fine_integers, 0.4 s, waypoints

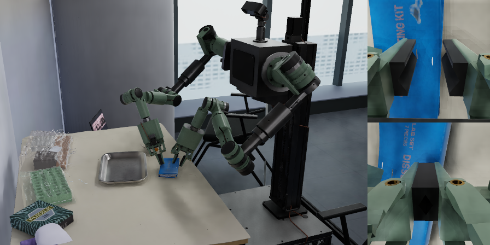R 443 16 36, -20 41 -89, 93 -20 -31, 0. L 369 39 34, 28 -31 -91, -85 36 -39, 24. Camera 943 1675 858, -32 -88 -34, -94 35 0
44321,1635,3632,-21218,-16196,-1257,0,36865,3908,3397,-16141,25311,-6498,2401

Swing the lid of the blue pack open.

44348,1611,3636,-21220,-16213,-1258,0,36807,4075,2716,-16169,25339,-6449,2640
